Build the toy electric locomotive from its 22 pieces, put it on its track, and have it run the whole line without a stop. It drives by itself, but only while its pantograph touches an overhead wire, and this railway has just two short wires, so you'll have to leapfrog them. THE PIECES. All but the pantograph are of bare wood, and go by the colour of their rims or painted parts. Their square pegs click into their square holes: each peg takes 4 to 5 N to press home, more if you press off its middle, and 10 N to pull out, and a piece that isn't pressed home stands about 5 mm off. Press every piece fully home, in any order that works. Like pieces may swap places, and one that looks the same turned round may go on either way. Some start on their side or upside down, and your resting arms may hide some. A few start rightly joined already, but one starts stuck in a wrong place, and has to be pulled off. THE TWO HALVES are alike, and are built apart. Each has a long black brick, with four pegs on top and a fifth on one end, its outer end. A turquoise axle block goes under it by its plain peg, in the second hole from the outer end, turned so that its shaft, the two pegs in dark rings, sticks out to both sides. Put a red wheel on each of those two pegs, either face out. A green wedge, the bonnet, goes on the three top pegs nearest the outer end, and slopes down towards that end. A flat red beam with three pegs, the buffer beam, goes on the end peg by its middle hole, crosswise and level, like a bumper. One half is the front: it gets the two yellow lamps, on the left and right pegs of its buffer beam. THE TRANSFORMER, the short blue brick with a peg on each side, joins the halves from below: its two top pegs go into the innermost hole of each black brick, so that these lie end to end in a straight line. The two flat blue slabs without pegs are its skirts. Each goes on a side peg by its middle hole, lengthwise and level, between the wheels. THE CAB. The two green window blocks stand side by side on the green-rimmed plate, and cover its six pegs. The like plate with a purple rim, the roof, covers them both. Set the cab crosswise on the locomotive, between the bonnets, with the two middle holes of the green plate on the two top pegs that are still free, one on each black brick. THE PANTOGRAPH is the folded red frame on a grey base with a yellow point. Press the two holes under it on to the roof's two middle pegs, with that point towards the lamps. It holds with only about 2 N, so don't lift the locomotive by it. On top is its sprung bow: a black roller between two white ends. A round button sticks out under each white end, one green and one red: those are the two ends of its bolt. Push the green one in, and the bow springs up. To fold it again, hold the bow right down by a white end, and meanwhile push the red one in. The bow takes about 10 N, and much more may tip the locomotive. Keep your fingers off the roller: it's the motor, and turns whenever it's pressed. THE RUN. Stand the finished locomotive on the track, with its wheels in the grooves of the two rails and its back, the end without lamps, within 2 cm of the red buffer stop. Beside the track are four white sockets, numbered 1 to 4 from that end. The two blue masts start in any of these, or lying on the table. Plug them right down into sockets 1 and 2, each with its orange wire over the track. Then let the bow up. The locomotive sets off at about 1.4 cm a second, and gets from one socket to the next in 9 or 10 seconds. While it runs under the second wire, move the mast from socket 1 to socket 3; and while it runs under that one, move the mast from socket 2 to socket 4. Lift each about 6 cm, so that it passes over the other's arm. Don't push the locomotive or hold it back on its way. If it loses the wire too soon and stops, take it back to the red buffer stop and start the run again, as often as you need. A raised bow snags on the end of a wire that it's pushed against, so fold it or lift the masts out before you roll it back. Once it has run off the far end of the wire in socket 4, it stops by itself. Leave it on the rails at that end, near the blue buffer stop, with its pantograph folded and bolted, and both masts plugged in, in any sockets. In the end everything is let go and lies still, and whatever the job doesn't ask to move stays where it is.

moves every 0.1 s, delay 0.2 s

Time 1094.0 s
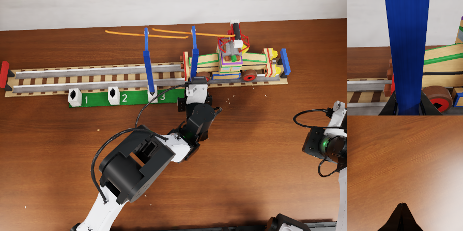C569 R594681303515592537592500461000 L515699362496513599600500504016

L497504499
L497504499
L497504498
L497504499
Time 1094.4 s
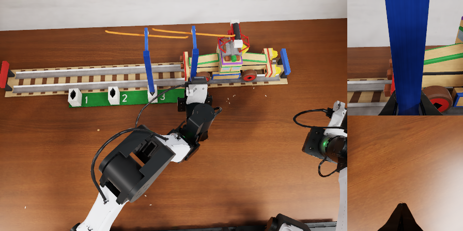C569 R594681303515592537592500461000 L515699362496513599600500504016

L497504499
L497504498
L497504498
L497504499
